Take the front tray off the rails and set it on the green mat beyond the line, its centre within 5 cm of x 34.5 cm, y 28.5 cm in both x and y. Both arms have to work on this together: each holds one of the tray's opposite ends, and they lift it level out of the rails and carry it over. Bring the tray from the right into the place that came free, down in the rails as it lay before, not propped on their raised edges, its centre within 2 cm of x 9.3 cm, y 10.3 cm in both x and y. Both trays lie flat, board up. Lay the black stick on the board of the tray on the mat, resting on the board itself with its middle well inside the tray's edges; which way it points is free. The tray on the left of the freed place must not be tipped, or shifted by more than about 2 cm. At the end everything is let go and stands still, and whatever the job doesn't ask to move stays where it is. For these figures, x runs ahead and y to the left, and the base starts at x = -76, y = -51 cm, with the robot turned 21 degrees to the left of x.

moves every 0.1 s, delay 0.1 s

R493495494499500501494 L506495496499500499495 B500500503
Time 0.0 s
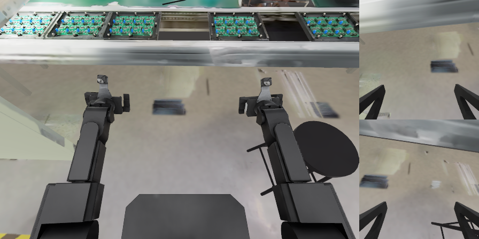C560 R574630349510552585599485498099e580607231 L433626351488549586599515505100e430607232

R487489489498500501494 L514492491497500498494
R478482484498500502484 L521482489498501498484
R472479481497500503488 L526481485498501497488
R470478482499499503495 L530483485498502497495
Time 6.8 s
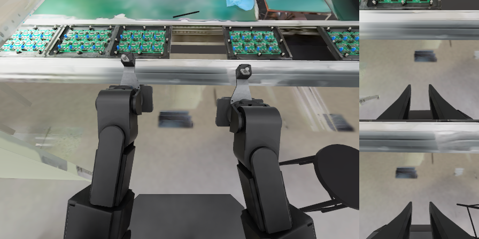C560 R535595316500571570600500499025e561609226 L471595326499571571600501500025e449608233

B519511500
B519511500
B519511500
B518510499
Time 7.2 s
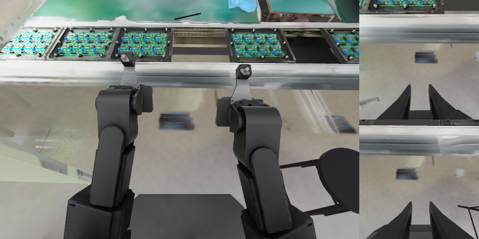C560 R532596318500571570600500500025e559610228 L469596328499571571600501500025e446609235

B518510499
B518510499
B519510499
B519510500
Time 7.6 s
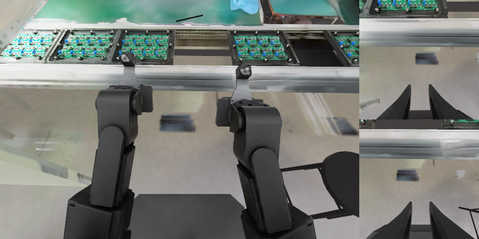C560 R536595317500571570600500500025e563610227 L472596327499571571600501501025e450609234

B519510500
B519510499
B519510499
B519510500
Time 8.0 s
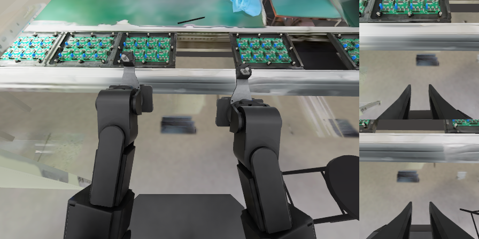C559 R538590315501571570600500498025e564604225 L475590327500571571600501499025e451603234

B519510500
B518510499
B518510499
B518510499
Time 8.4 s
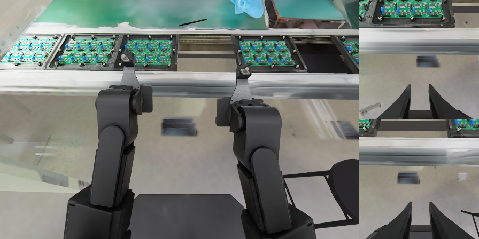C560 R533597317500571570600500499025e559611227 L470597328500571571600501499025e447611234

B519510499
B519510500
B519510500
B519510499
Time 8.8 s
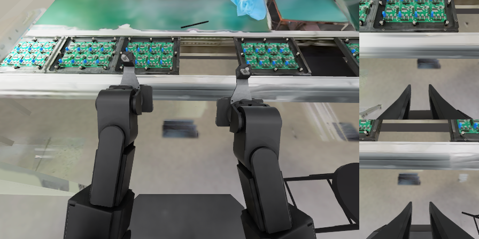C560 R536591318500571570600500499025e562605228 L472591328499571571600501500025e450604235

B519510499
B519510499
B518510499
B518510500
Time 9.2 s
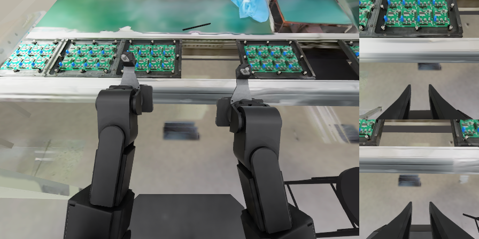C560 R534595316500571570600500499025e560609226 L470595327499571571600501500025e448608233

B518510500
B519510500
B519510499
B519510499
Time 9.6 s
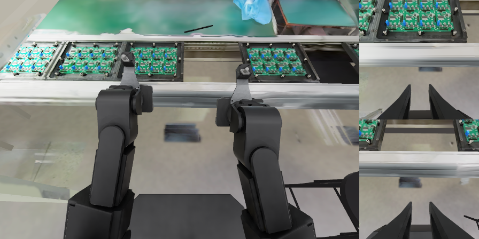C559 R533594318501571570600500499025e559608228 L469594329500571571600501499025e446608236

B519510499
B519510500
B519510500
B519510499
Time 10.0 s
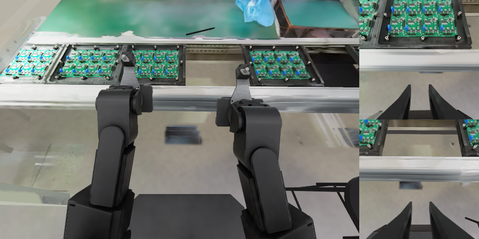C560 R533594318500571570600500500025e559608228 L469594329499571571600501500025e447608235

B518510499
B518510499
B518510500
B519510500
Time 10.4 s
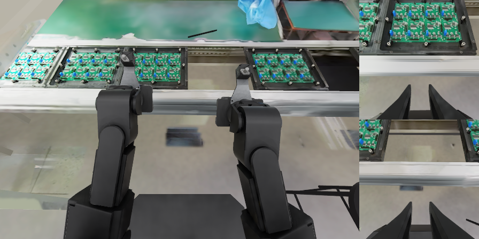C560 R535598317500571570600500499025e562612227 L472598327499571571600501500025e449611234

B519511499
B519511499
B519511499
B519510499
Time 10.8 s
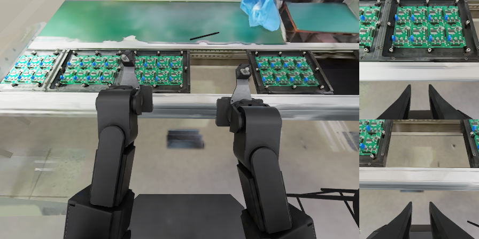C560 R531598322500571570600500500025e558612232 L467598332499571571600501500025e445611239

B519510499
B519510500
B518510500
B518510499
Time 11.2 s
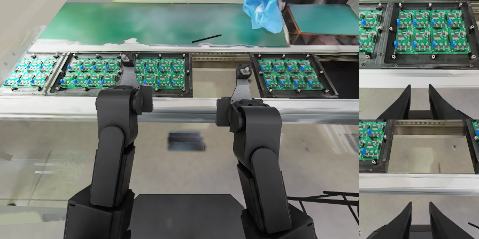C560 R535594317500571570600500499025e561608227 L471594328499571571600501500025e449607234

B518510499
B519510500
B519510500
B519510499
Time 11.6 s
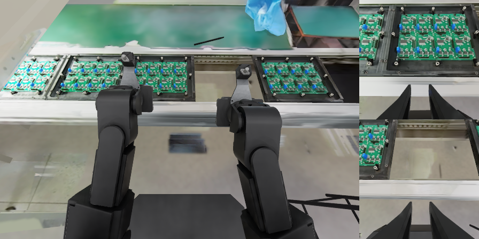C559 R537594317501571570600500498025e562608227 L474594329500571571600501498025e450607236

B519510499
B519510500
B519510499
B519510499
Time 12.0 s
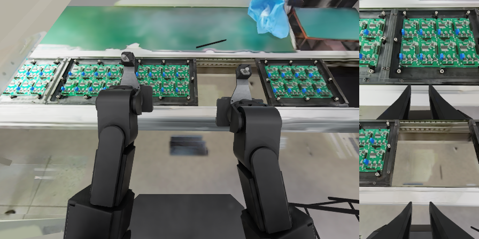C560 R535596316501571570600500499025e561610226 L472596327500571571600501499025e449609234

B518510499
B518510500
B518510500
B519510499
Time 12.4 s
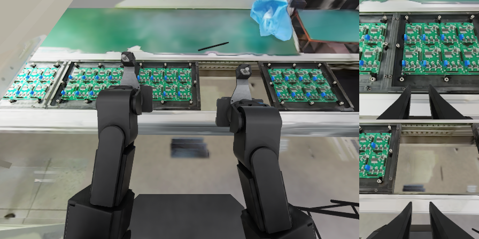C559 R531592318500571570600500500025e558607228 L467593329499571571600501500025e445606235

B519510499
B519510499
B519510500
B519510500
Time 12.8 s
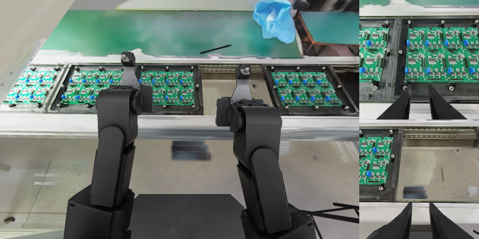C560 R531593319501571570600500498025e557607229 L468593330500571571600501499025e445606237

B519510499
B519510499
B518510499
B518510500
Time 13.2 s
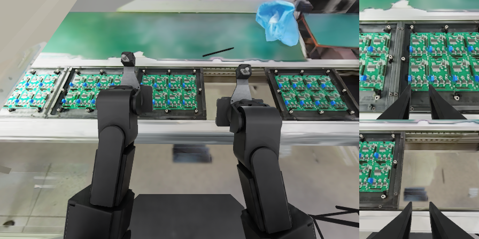C561 R532594315501571570600500499025e558608225 L468594327500571571600501499025e445607233

B518510500
B519510499
B519511499
B519511500
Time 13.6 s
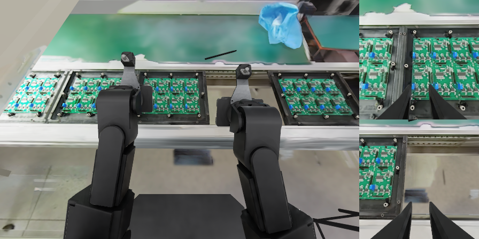C559 R530595321500571570600500500025e557609231 L466595332499571571600501500025e444608238

B519511500
B519510499
B519510499
B519510500
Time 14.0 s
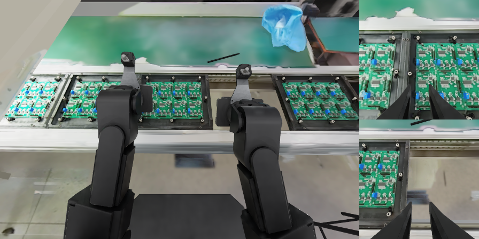C560 R533594318500571570600500499025e560608228 L470594328499571571600501500025e447607235

B519510499
B518510499
B518510500
B518510500
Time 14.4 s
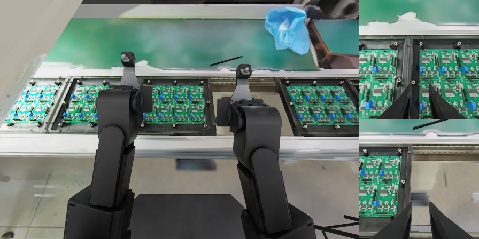C560 R534595320501571570600500498025e560609230 L470595331500571571600501499025e447608238

B519510499
B519510499
B519510499
B519510499
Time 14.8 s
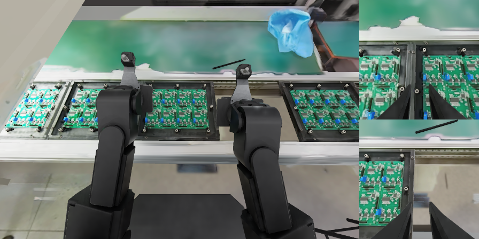C560 R533595316501571570600500499025e559609225 L470595327500571571600501499025e447608233

B514508500
B510506500
B505504500
hold
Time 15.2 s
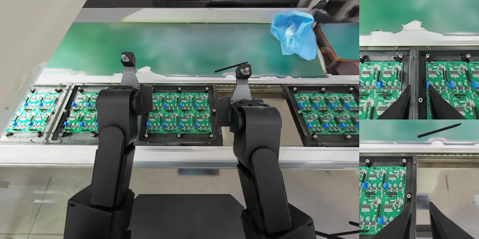C559 R534596318500571570600500499025e560610227 L470596329500571571600501499025e448609235

hold
hold
R497508497499500500500 L505508504497500499500
R495515495497500500500 L508514508496500499500
R493519492495500499500 L511516511496501499500
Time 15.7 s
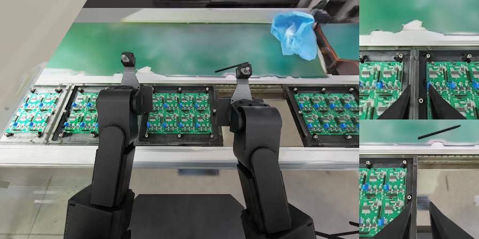C559 R534596318501571571600500499025e560610227 L471597329499572570600501500025e448609235

R495516493496500500500 L510510508497501499500
R493512495497499501500 L509508507498501500500e497499510
R494511495e503500497 L510508507498501499500e496498510
R493513494497500501500e503500497 L508508507
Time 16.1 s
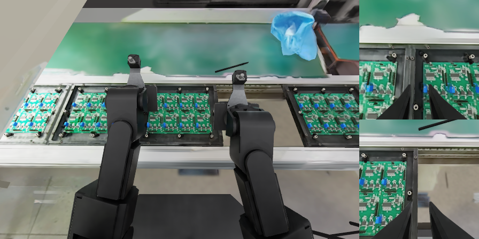C559 R533600316502573569600500498025e560610225 L473601331500574567600500500025e449609237

R495513494496499499500 L504508506498501501500
R499513495497499499500 L505509505497501500500
R498512495497499499500 L506507506
R498513494496499499500 L506507506e495498510
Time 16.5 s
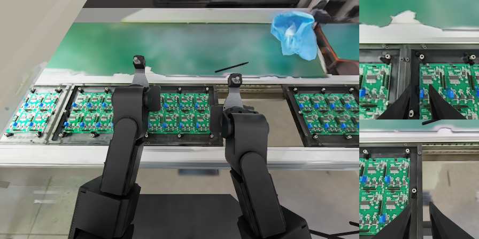C559 R531602316501574567600501498025e560610225 L475603332500576565600501500025e449608239

R498510495 L505506505498501500500e493498509
R500507496 L503503504
R500506496 L499501504
R500506497 L499502502
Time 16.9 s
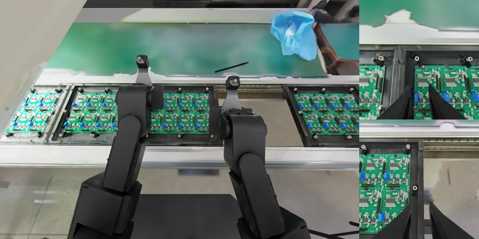C559 R530604315501575566600500499025e560610224 L477604334501576565600499499025e449608241

R500506497 L499502502
R500506497 L499502502
R500504498 L499502502
R501502499 L499502502
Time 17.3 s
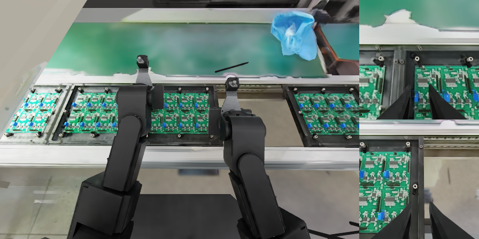C559 R530604314501576565600500499025e560610224 L477604334501576565600499499025e448608241

hold
hold
hold
hold
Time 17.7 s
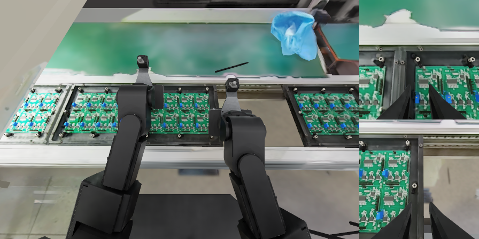C559 R531605314501576565600500499025e560610223 L476605334501576564600500499025e448608241

hold
R500508500
R500515499500501500500
R501518497
R500514498
R500508501
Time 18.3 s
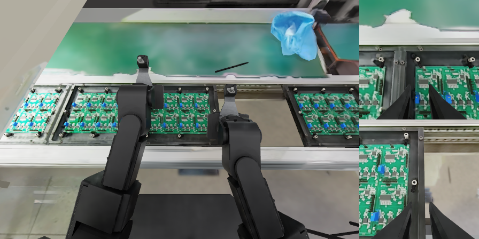C559 R530610314501576565600500498025e561610221 L476605334501576564600500499025e448608241

R501506500e509500502
R501505500e510500503
R501503501
R507503501
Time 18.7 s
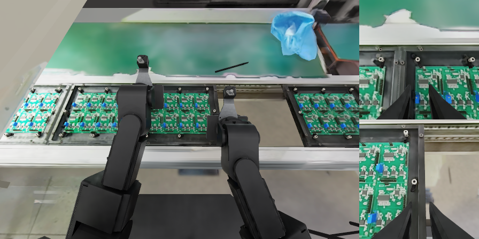C559 R530611314501575566600500498025e563610221 L476605334501576564600500499025e448608241

R513503501
R518503500
R522502500
R523502501
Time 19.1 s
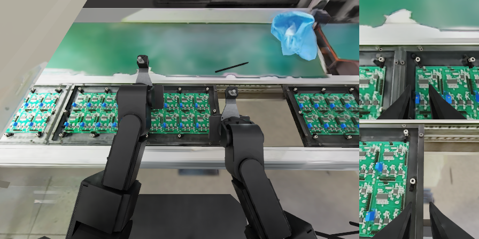C559 R532611314498576565600501501025e566609221 L476605334501576564600500499025e448608241

R521502500
R520502500500503498500
R517502500500503498500
R515502500
